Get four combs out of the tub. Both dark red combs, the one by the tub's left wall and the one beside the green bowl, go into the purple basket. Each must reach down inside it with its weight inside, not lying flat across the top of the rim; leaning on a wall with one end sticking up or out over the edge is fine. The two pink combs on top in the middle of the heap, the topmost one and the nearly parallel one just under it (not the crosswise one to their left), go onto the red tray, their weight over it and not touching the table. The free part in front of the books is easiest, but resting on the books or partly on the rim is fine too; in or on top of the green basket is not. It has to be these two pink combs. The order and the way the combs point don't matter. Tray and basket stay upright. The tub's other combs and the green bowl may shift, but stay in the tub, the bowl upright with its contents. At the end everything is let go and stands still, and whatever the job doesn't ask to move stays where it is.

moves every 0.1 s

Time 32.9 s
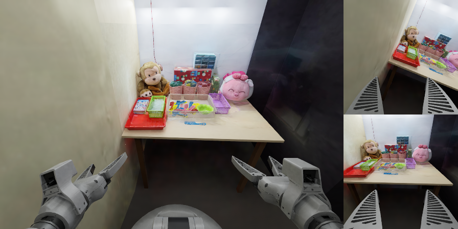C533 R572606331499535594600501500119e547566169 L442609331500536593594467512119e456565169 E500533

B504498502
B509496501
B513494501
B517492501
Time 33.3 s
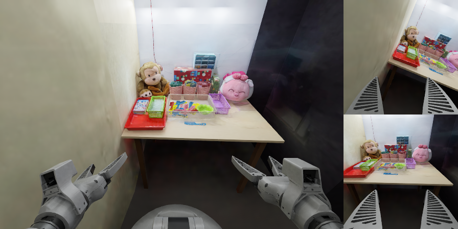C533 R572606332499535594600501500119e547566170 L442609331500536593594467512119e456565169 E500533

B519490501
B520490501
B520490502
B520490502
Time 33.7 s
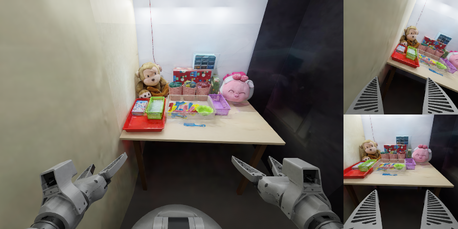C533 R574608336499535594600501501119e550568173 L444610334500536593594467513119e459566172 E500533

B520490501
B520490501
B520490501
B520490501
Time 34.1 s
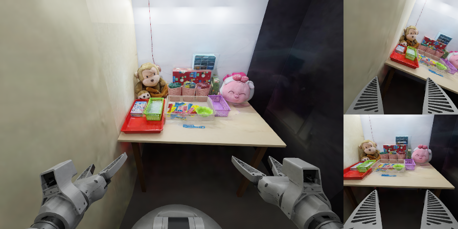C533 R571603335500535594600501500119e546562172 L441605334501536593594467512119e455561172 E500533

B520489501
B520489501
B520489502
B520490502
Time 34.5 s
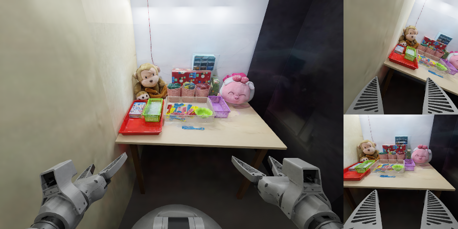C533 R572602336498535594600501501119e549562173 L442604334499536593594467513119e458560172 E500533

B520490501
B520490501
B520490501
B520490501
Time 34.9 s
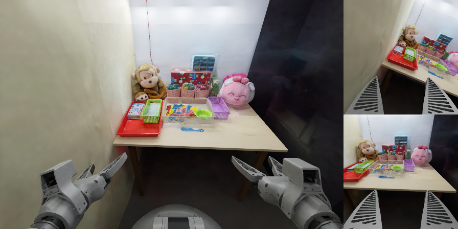C532 R576601339499535594600501501119e551561176 L446604337500536593594467512119e460560176 E500533

B520490501
B520490502
B520490502
B520490501
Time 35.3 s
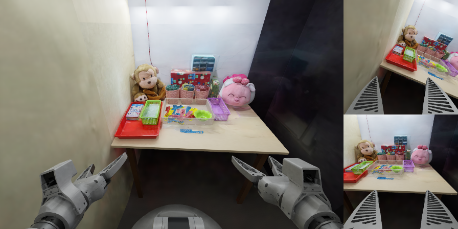C533 R571603334499535594600501501119e547563171 L441606332500536593594467513119e456561170 E500533

B520490501
B520489501
B520489501
B520489501
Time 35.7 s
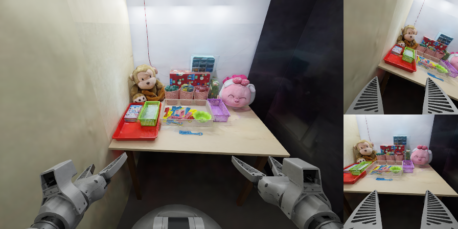C532 R571599337499535594600501501119e547558174 L441601335500536593594467513119e456557174 E500533

B520490501
B520490502
B520490502
B520490501
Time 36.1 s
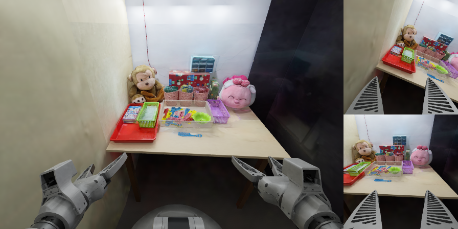C533 R572603337499535594600501501119e548562175 L442605336500536593594467513119e457561174 E500533

B520490501
B520490501
B520490501
B520490501
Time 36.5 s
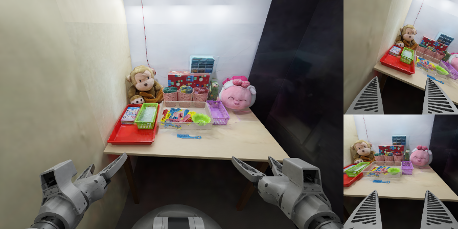C532 R573601336498535594600501501119e550561174 L443604334500536593594467513119e459560172 E500533

B520490502
B520489501
B520489501
B520489501
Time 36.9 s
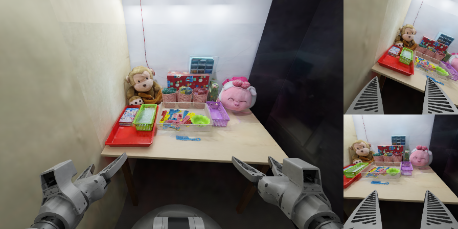C533 R573603332498535594600501501119e549562169 L443605330499536593594467513119e459561168 E500533

B521490501
B521490501
B521490502
B520490502
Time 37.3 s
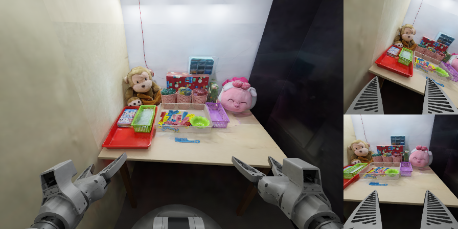C533 R571603336500535594600501500119e546562173 L442605335501536593594467512119e455561173 E500533

B520490501
B520490501
B520490501
B520490501
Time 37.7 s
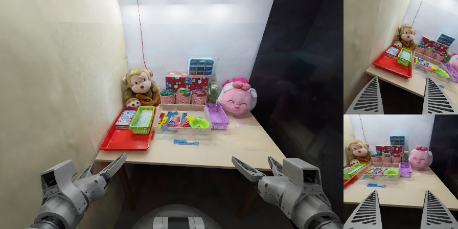C533 R575602337499535594600501501119e551561174 L445604335500536593594467513119e461560173 E500533

B520490501
B520489502
B520489502
B520489501
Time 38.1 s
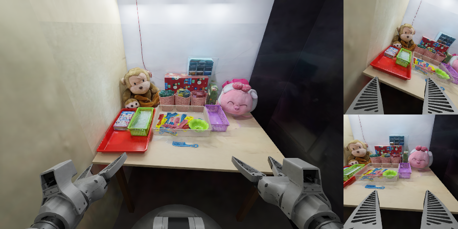C532 R572597335501535594600501499119e545556173 L442599335502536593594467511119e454555173 E500533

B520490501
B520490501
B520490501
B520490501
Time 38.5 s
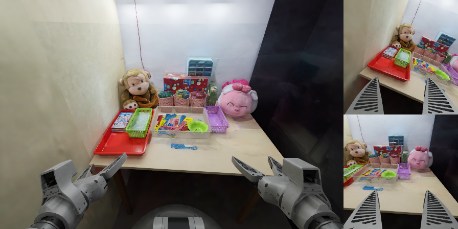C533 R572603336500535594600501500119e546563174 L442606335501536593594467512119e455562174 E500533

B520490501
B520490502
B520490502
B520490501
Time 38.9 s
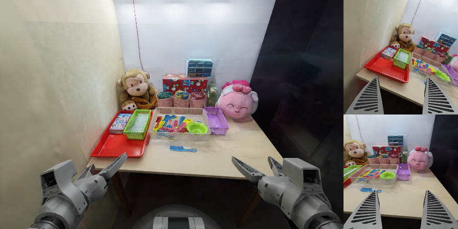C533 R569603334499535594600501500119e544562172 L439605334500536593594467512119e453561172 E500533

B520489501
B520489501
B520489501
B520490502
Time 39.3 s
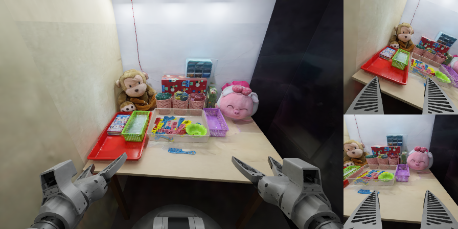C533 R573601336499535594600501501119e549561173 L443603334500536593594467513119e458559172 E500533

B520490502
B520490501
B520490501
B520490501
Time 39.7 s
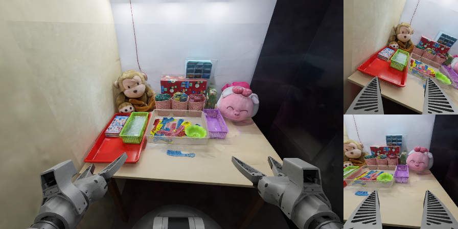C533 R572601336499535594600501501119e549560173 L442603334500536593594467513119e458559173 E500533

B520490501
B520490501
B520490501
B520489502
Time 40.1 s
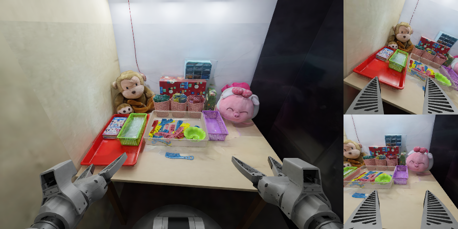C533 R574601332499535594600501500119e549561169 L444604331500536593594467512119e458560169 E500533

B520489502
B520489501
B520490501
B520490501
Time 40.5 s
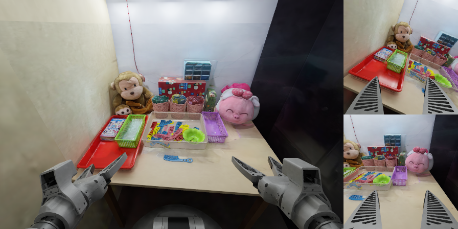C533 R572603335500535594600501500119e546562173 L442605335501536593594467512119e456561173 E500533

B520490501
B520490501
B520490502
B520490502
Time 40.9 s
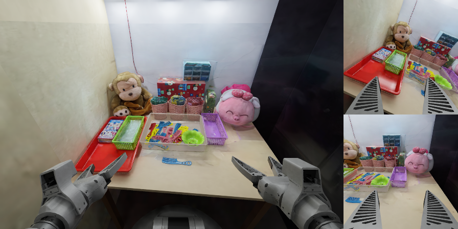C532 R572602336498535594600501501119e548562174 L442605334499536593594467513119e457560172 E500533

B520490501
B520489501
B520489501
B520489501
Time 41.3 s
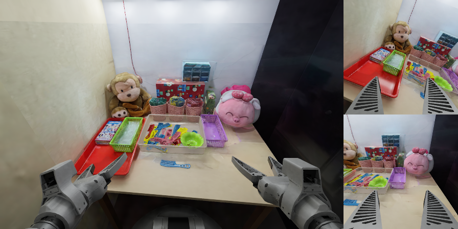C533 R570606335500535594600501500119e544566173 L440608335501536593594467512119e453564173 E500533

B520490501
B520490502
B520490501
B520490501
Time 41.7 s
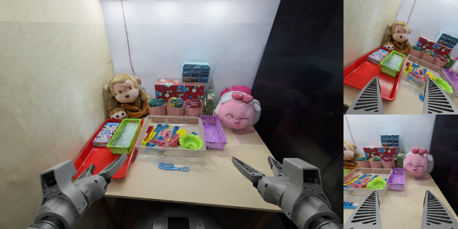C533 R569603333499535594600501501119e545563170 L439605331500536593594467512119e454561170 E500533

B520490501
B520490501
B520490502
B520490502
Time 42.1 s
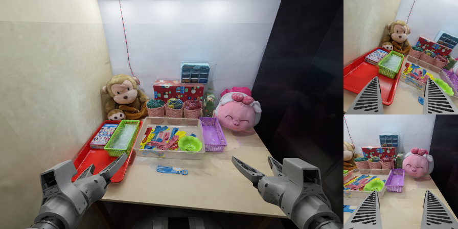C533 R572602334499535594600501500119e547562172 L442605333500536593594467512119e456561172 E500533

B520489501
B520489501
B520489501
B520490501
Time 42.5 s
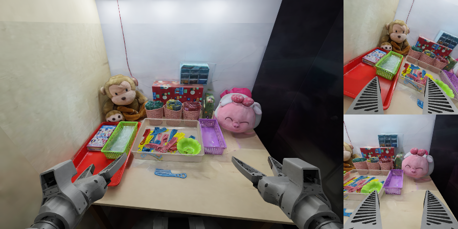C532 R573604338500535594600501499119e547563176 L443606339501536593594467511119e456562177 E500533

B520490501
B520490501
B520490502
B520490502
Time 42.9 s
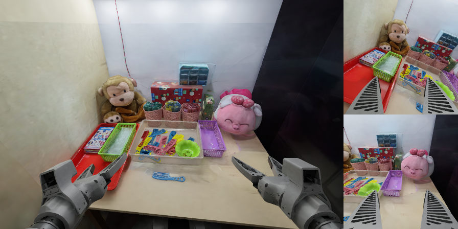C534 R574599335497535594600501502119e553559172 L445602331498536593593467514119e462558170 E500533

B520490501
B520489501
B520489501
B520489501
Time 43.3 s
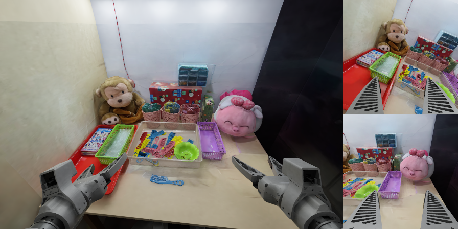C532 R572601335499535594600501501119e548561173 L442604334500536593594467512119e457560172 E500533

B520490501
B520490502
B520490502
B520490501
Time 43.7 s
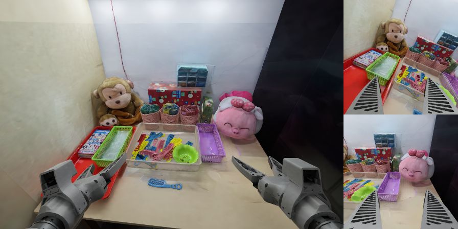C532 R571601335500535594600501500119e545560172 L441603334501536593594467512119e454559172 E500533

B520490501
B516492501
B511494501
B507496500
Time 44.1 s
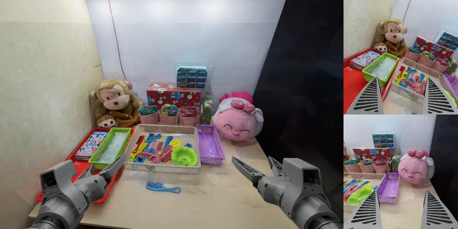C533 R571600336498535594600501501119e548560173 L441602334499536593594467513119e457559172 E500533

B504497500
hold
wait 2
L506503507497502501500
L512505513495505502500
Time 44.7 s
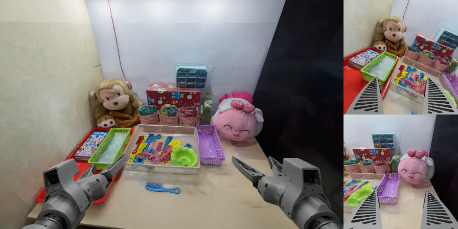C533 R571600336498535594600501501119e548560173 L443604335501538592594468512119e455563175 E500533

L517504521493507503490e466551532
L520504525492508504490e464564550
L524501525493509504490
L520499524494508503500
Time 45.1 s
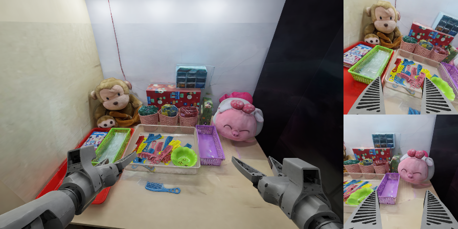C533 R571600336498535594600501501119e548560173 L450607342508550586596474506105e446583191 E500533

L513498518497505502500
L507495512499503501500e489518528
L505499506e488509517
L503502505498502502500
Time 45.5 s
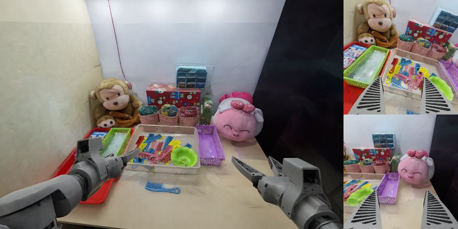C533 R571600336498535594600501501119e548560173 L453606346510552585597475503104e441592205 E500533

L509504509496504502494
L510505513494505503494
L510506516493505504493e436506554
L510505518493506505500e442505563
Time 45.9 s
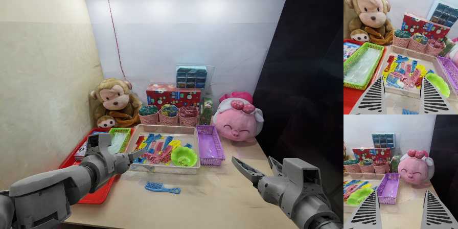C533 R571600336498535594600501501119e548560173 L458608349514557581597476500096e429594214 E500533

L505503516494505504500e449498551
L501501513497503503500e452489534
L497500509499501503500
L501500505
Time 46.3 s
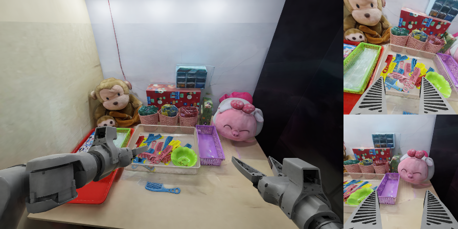C533 R571600336498535594600501501119e548560173 L459609353515560578598479497095e411589227 E500533

L505503507497503502495e420439525
L508503510495504502495e398404546
L509508515492506505492e404383571
L511511521490507506495e433388584
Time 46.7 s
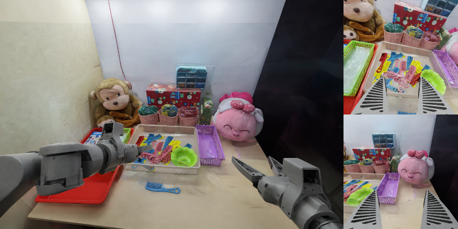C533 R571600336498535594600501501119e548560173 L466610356521565573597478491086e388568240 E500533

L507509526491506507493e462408582
L499502531494504508500e484434568
L500492535497504506492
L508489534497506504495
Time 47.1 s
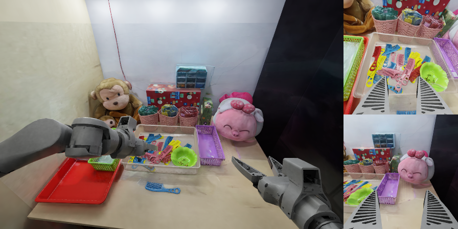C533 R571600336498535594600501501119e548560173 L471617362523576561597483486077e381545267 E500533

L511489535497507504492
L513488536497507504495e512474552
L519489540494508504489e521473562
L524487548493510505492
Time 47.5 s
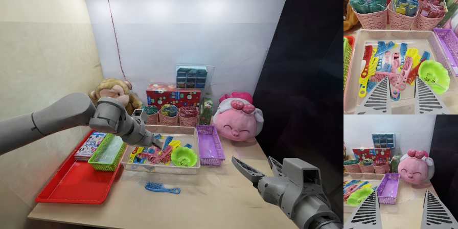C533 R571600336498535594600501501119e548560173 L477621372524585548596486477064e388538288 E500533

L529489549492512505487
L531498541490513505491
L527509531488513505490e554475556
L524516523488513504495e559471549
